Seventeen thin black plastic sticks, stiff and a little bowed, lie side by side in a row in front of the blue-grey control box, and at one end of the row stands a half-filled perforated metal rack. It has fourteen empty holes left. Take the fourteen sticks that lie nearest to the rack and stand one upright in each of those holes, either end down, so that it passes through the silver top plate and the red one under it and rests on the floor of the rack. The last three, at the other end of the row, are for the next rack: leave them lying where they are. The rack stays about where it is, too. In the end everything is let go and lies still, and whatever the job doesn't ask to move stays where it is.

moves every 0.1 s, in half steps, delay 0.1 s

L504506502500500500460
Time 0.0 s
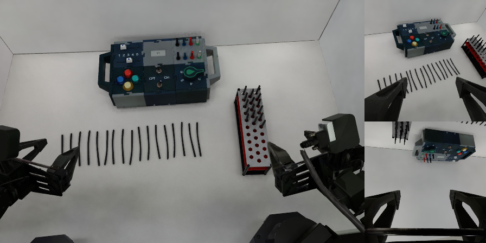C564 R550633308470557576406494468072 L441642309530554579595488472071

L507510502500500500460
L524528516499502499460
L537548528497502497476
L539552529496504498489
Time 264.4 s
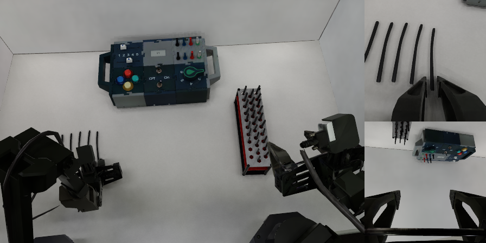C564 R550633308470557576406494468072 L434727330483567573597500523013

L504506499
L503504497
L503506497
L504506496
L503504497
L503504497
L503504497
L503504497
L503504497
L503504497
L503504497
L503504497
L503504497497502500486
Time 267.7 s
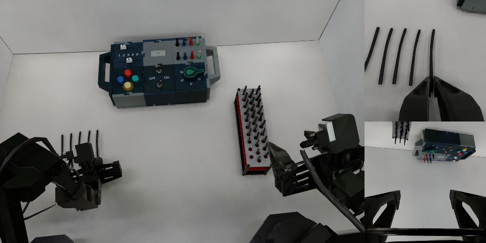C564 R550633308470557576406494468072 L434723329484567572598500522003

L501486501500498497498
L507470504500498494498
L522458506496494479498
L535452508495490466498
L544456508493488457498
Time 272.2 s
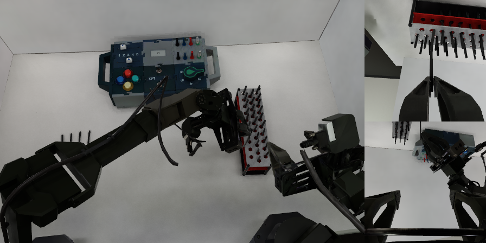C564 R550633308470557576406494468072 L542677331564577498493508599003

L522490509494496494498
L524490511496496496498
L525490509494494494498
L520490506497496494498
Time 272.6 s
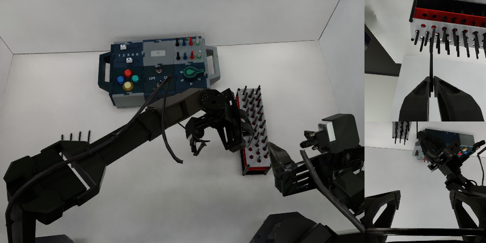C564 R550633308470557576406494468072 L545678331565576497491511599003

L513486507
L511484506
L510484507
L508488509
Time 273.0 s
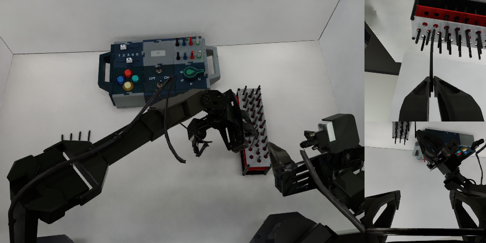C564 R550633308470557576406494468072 L545678331566575497491512599003

L510486507
L507490504
L503494503
L501496501
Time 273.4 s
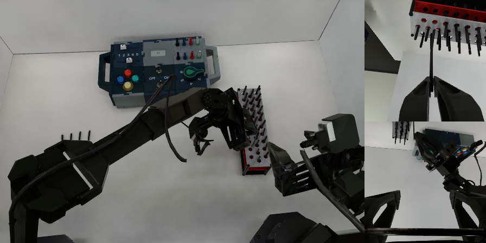C564 R550633308470557576406494468072 L546677332567574498491512599003

hold
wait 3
L500506503
L499512501
L499516501
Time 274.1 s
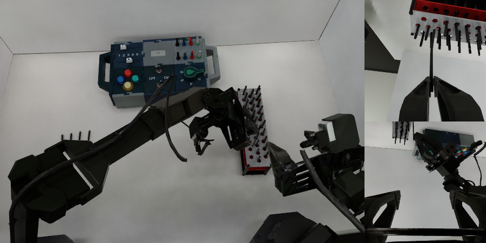C564 R550633308470557576406494468072 L547677332567574498490512599003

L497520500
L494524500499500501498
L493524501
L493526498
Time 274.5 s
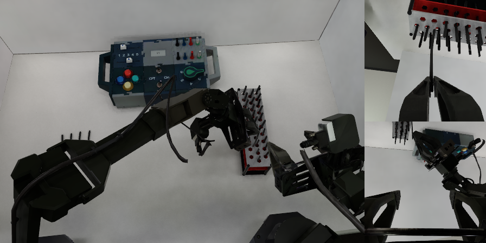C564 R550633308470557576406494468072 L547678332568573498490512599003

L494518497
L492512500
L493514496
L492514497
L493512498
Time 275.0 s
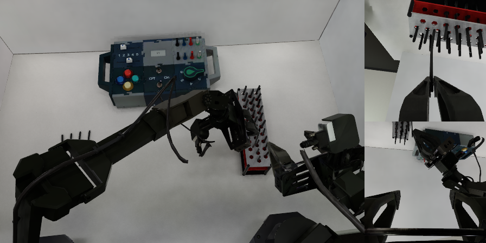C564 R550633308470557576406494468072 L547680332568574497490512599003

L496508498
L496506501
L497504500
hold
